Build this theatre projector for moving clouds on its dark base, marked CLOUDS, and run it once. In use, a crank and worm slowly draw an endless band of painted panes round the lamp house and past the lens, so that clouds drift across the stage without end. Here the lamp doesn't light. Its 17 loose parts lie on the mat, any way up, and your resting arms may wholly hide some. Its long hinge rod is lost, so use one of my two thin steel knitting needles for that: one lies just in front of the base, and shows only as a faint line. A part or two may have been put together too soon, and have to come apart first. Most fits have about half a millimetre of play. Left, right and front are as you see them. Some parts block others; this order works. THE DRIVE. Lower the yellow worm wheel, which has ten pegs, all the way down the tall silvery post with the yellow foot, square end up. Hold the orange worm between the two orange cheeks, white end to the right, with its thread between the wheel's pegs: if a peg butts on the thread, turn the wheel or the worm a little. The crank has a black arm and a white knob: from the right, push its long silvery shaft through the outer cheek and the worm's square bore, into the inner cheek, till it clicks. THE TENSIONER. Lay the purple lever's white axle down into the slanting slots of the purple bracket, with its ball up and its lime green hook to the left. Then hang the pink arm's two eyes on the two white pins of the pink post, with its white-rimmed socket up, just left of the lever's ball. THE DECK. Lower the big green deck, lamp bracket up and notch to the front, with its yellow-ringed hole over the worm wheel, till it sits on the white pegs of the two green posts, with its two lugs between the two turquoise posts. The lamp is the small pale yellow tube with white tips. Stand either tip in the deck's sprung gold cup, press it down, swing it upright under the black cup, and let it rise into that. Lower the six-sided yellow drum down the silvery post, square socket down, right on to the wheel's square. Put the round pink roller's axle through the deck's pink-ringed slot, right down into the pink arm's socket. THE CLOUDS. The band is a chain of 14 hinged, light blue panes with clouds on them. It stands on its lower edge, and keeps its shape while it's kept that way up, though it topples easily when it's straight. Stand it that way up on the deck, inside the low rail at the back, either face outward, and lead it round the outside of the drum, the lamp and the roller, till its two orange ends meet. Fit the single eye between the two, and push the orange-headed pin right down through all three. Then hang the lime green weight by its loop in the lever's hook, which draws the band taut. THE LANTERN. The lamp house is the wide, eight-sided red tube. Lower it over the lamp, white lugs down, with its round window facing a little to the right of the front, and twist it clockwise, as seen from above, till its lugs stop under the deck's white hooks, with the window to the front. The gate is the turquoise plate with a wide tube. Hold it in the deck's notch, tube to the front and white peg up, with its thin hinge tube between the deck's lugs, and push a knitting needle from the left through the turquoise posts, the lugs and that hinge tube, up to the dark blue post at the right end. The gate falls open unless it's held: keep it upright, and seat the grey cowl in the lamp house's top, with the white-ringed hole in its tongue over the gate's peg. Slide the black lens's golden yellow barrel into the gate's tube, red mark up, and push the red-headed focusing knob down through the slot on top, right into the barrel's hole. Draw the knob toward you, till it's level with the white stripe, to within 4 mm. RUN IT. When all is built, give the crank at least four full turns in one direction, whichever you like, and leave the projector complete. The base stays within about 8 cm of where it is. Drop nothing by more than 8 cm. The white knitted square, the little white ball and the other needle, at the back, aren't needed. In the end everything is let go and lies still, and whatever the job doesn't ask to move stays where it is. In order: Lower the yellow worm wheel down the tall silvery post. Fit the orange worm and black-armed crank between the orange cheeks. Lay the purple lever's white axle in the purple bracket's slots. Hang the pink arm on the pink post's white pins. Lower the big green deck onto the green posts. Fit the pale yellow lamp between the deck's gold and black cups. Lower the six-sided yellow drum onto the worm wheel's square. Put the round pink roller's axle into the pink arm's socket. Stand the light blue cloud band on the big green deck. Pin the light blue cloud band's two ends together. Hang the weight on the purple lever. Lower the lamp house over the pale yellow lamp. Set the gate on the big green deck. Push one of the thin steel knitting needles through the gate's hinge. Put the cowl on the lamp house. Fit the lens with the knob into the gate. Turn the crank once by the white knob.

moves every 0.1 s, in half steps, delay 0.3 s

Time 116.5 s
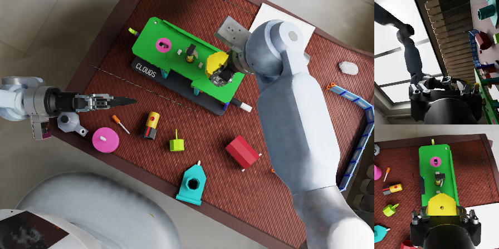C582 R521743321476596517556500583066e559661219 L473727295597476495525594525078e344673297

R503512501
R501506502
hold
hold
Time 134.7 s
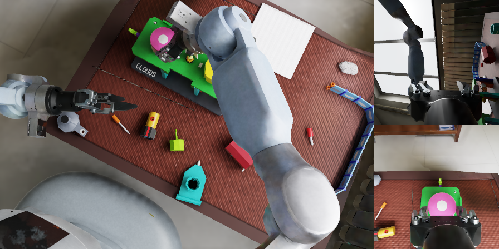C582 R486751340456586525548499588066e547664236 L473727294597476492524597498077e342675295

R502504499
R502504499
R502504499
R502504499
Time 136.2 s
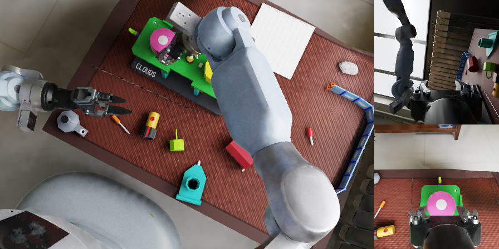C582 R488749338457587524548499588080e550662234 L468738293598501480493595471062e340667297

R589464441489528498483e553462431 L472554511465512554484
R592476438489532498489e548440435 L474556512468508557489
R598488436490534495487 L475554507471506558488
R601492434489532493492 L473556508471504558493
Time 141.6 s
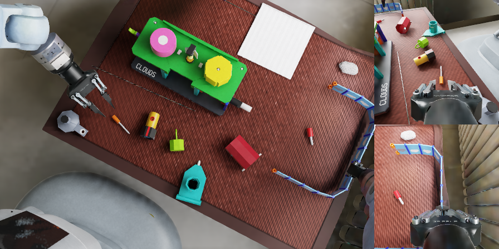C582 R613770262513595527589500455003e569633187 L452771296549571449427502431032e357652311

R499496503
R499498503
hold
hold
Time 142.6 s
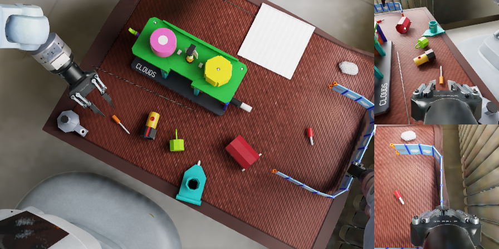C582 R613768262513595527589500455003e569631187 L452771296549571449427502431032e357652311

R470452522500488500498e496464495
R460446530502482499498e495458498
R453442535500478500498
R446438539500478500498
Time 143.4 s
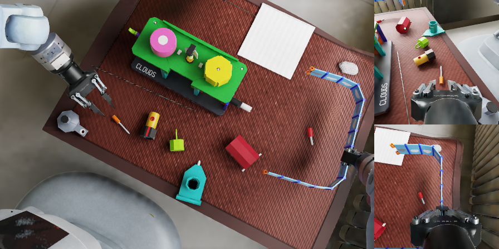C582 R598747274507595529598500478003e567617186 L452771296549571449427502431032e357652311

R450458538499476498498
R453466533500478500498
R449468536500478500498e479460542
R447470541500476500498e475456552
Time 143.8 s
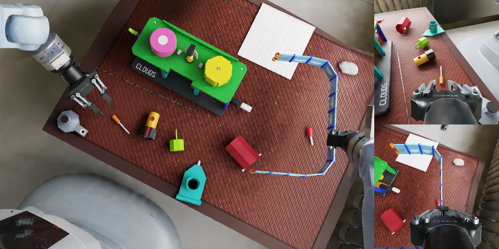C582 R585737283500595530600500498003e564608192 L452771296549571449427502431032e357652311

R448472539499476498498
R450480538499476498498
R443484543500474500498
R444486545501476502498e475476552
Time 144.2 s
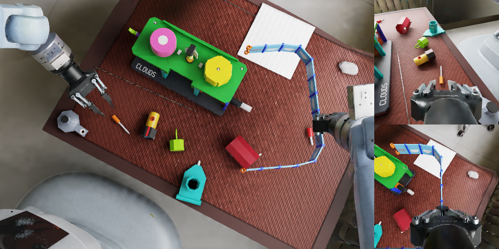C582 R574731291495595529599500515003e560602200 L452771296549571449427502431032e357652311

R447494541500476500498e472480557
R449498541499474498498
R448500539500476500498
R447500541500476500498
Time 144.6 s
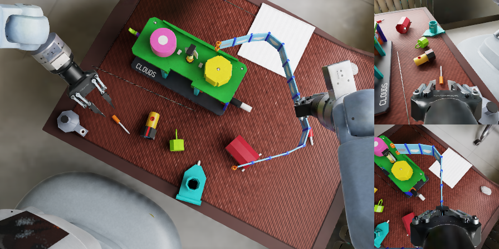C582 R564729299490595529595500531003e557599208 L452771296549571449427502431032e357652311

R446502544500476500498
R448502543500476500498
R449500541500476500498
R446500544500476500498
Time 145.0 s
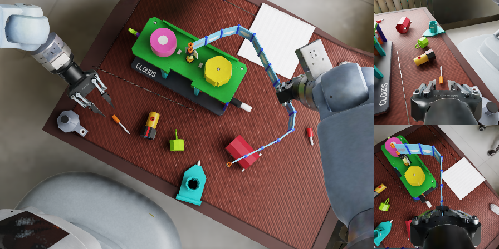C582 R552729308485595526588500548003e552599218 L452771296549571449427502431032e357652311

R452500542502480499498
R453502541502478499498
R449504541500476500498
R456502536500482500498
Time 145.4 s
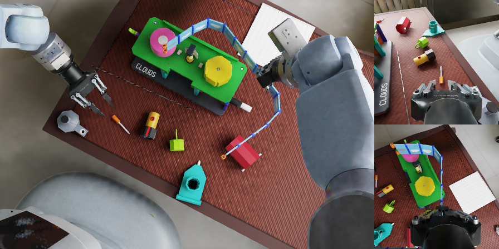C582 R541729316481595524578500562003e547600227 L452771296549571449427502431032e357652311

R458504537500482500498e489524532
R452510542500478500498e486532537
R461508532501484502498
R467508527501486502498
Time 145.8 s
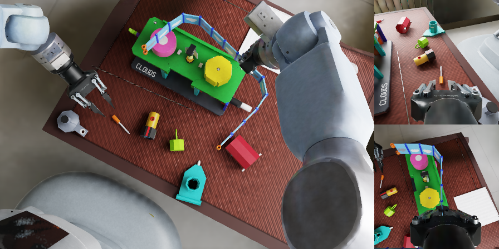C582 R530730324478595519566500575003e543603236 L452771296549571449427502431032e357652311

R472510528500486500498
R467510527500488500498
R478508521502490499498e499524513
R483508517502492499498e505526509
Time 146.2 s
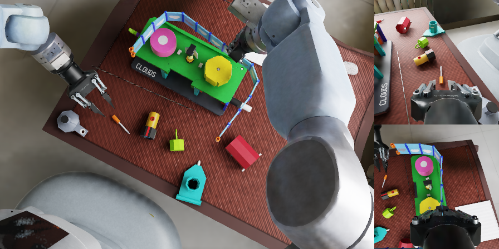C582 R523732330475595517557501582003e540608241 L452771296549571449427502431032e357652311

R480508514501494502498
R483508513500494500498
R491504510
R492504507500496500498
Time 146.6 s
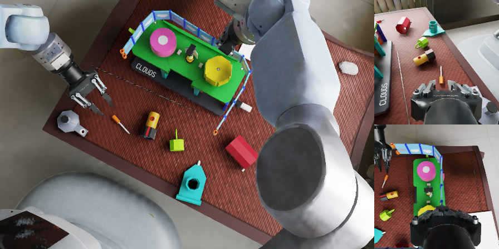C582 R519733333474595516553500585003e539611244 L452771296549571449427502431032e357652311

R492506507e507522502
R488508509500496500498e509526501
R488506507
R493504505
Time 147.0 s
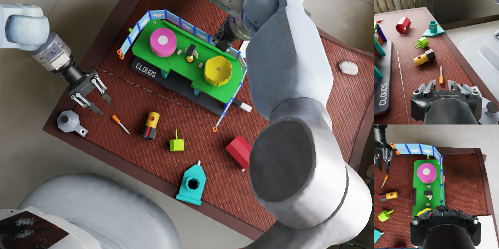C582 R518734334475596515550500587003e538613246 L452771296549571449427502431032e357652311

R497506503500498500498
R499504503
hold
hold
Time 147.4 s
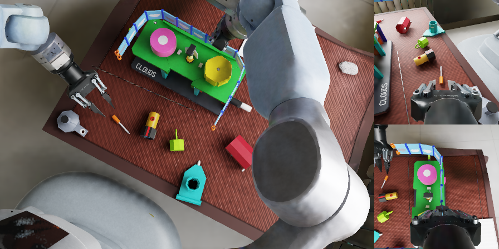C582 R516735335474595515548500588003e539615246 L452771296549571449427502431032e357652311

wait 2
R497516499 L506516493
R495528498501498502498 L513532484
R496538495 L512534481
R500540500 L508526486
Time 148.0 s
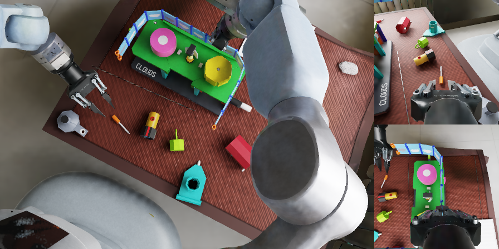C582 R516736336474595515548500588003e539616247 L452772296550571450427502431032e358653311

R502540499e511540500 L506518493
R502538499e513542500 L504514494
R498526501 L503508497501500502468
R499518503 L500504500501500502468
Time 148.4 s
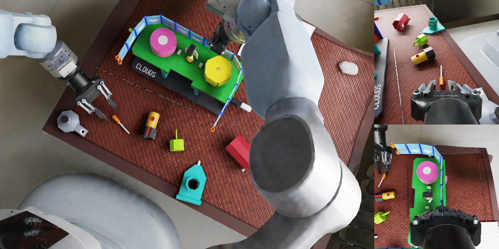C582 R516745335473595514547500588003e539622248 L455778293549571449427502431032e361656312

R501510504 L500484500500500500480
R501504502 L500470500500500500492
R500502500 L501468502502500499492
R500500500e509512495 L503472501501500497492
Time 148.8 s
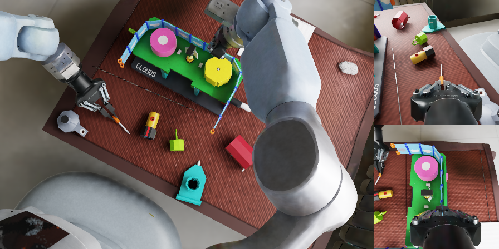C582 R516748335473595514547500588003e540626248 L455778292549571449427501432009e361656312

Re511514494 L500478500
L501482502
L501482502
L501482502
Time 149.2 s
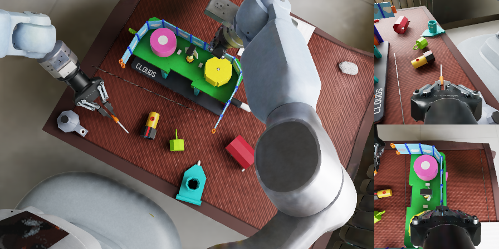C582 R516748335473595515547500588003e541627247 L455773292549571449427502432009e359653312

L501482502
L503486501
L503490501e492504496
L501494502e492506496
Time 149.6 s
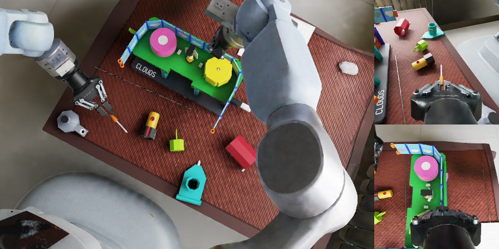C582 R516748335473595515547500588003e541627247 L454770292549571449427502432009e358652311

hold
hold
hold
hold
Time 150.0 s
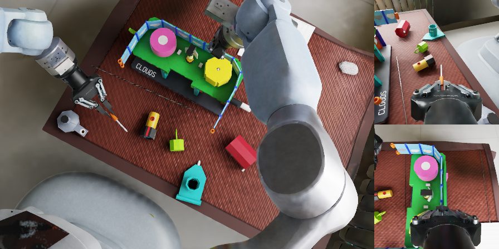C582 R516748335473595515547500588003e542627247 L455769293549571450427502432009e355650311

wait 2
L503448507508510493492
L505398513518520485492
L514380527532530471492
L516394526539540462492e448466475
L514418525542542463492e457484476
L515434529542542463492
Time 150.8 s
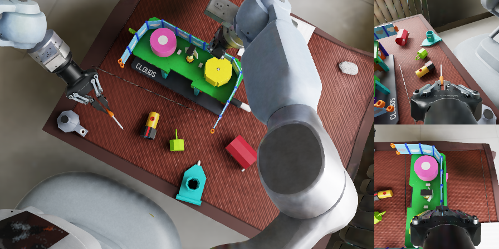C582 R516748335473595515547500588003e542628247 L454754295550572452419518444009e350645309

L514446527542542465492
L512456527543540467492
L512462526541542467492
L512466526544542469492
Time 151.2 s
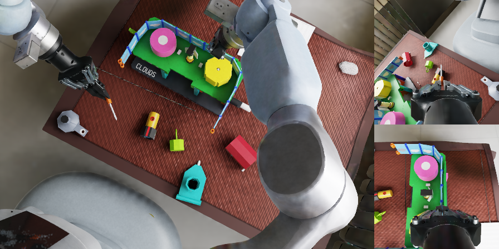C582 R516748335473595515547500588003e542628247 L456740302555573459418556489009e342642304

L510472526544542470492
L508474522543542471492
L509476524545542472492
L505480526547542476492
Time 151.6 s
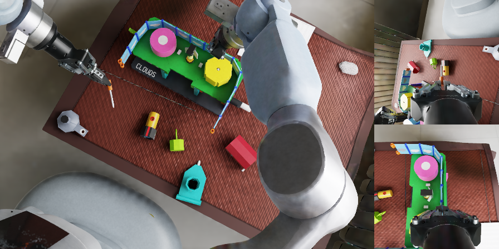C582 R516748335473595515547500588003e542628247 L458735308559573465433568529009e339641302

L509482524547542476492
L510484526547542476492
L509486524547542478492e500482500
L508488527547540478492e501480502
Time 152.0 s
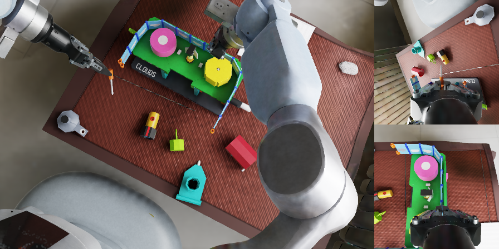C582 R516748335473595515547500588003e542628247 L460731315563573472467557575009e337639301

L505490524549542482492
L505494524549542484492
L507494525549540484492
L507498523549540484492
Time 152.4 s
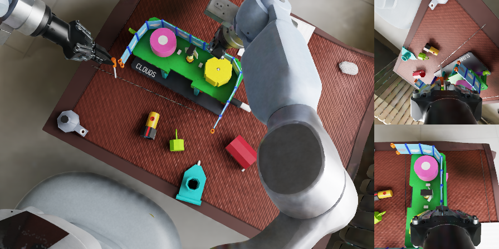C582 R516748335473595515547500588003e542628247 L461729320566572478497532595010e337637301

L502500512526522490492
L498502501504504499492
hold
hold
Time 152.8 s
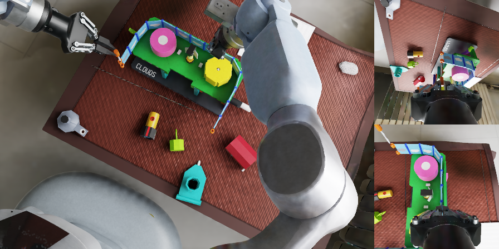C582 R516748335473595515547500588003e542628247 L463728324569570483524499597010e337636301

hold
hold
hold
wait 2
L496506501
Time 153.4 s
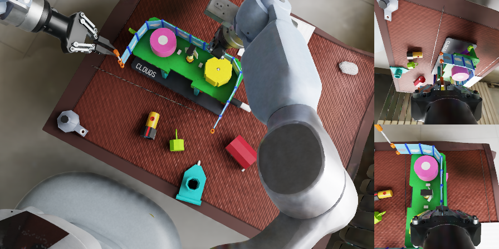C582 R516748335473595515547500588003e542628247 L463728324569571483524500597010e337636301

L494510502
L496514500
L497518499
L500512500
L502512499
L502514499
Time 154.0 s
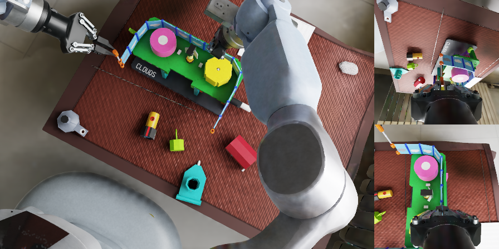C582 R516748335473595515547500588003e542628247 L462730325569571483523500597010e337637301

L499512498
L499506498
hold
hold
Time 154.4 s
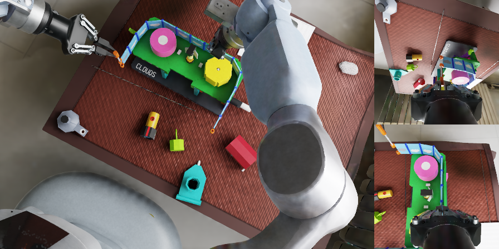C582 R516748335473595515547500588003e542628247 L462732325569571483523500597010e338637302

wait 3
R500500500500500500514
R500500500500500500510
R500500500500500500507
hold
hold
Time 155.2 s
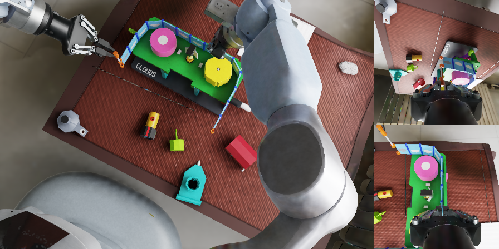C582 R516748335473595515547500588011e542627247 L462732325569571483523500597010e338637302

hold
R500476500
R500452500
R503438480502476495500
R503440452503454490500
R506462431500440489506e517460470
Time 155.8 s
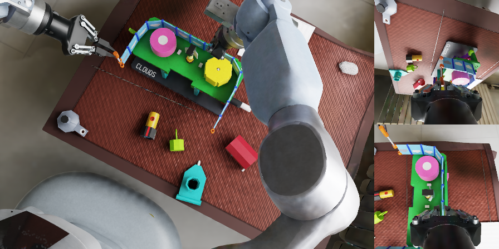C582 R516744334473595514548500588012e542624245 L462732325569571483523500597009e338637302

R505482423500434489506e519474471
R500492421499432492507
R500492421499430492500
R505498421498432494500
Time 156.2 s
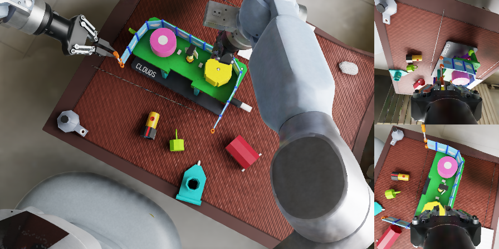C582 R517736320477597503501497600017e544615240 L462732325569571483523500597009e338637302

R506502419497432497500e518490474
R506504419497432499500e522498473
R500506421496432501500
R498516422495432504500
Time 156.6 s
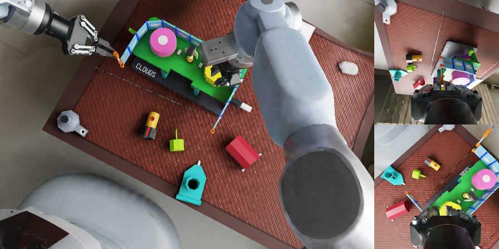C582 R519736303483598491450499587020e547612236 L462732325569571483523500597009e338637302

R500526421493432505500
R499526441495454504500e525530482
R492520462495476504500e522532485
R492508486499490503500
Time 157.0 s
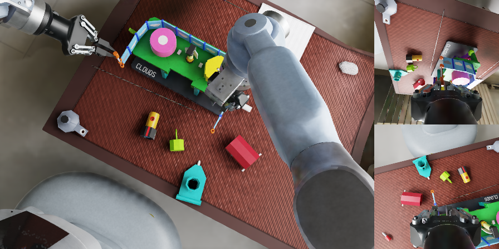C582 R520739288488598481415500553020e550613232 L462732325569571483523500597009e338637302

R495502498
hold
hold
hold
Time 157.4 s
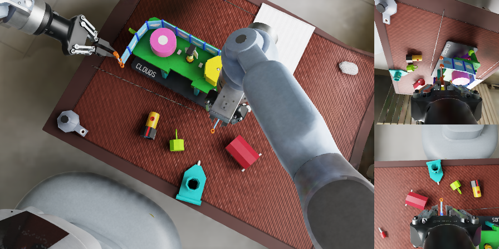C582 R520741284489597479412500547020e553616231 L462732325569571483523500597009e338637302

R498514501
R498524501500502500500
R499526498
R500514500
R500512500
R500514500
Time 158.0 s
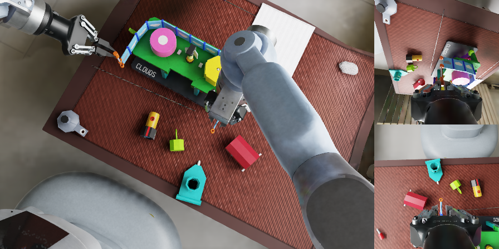C582 R519744284488597479412499548020e553618231 L462732325569571483523500597009e338637302

R499516498
R500516500e504522500
R500516500e504524500
R499510498
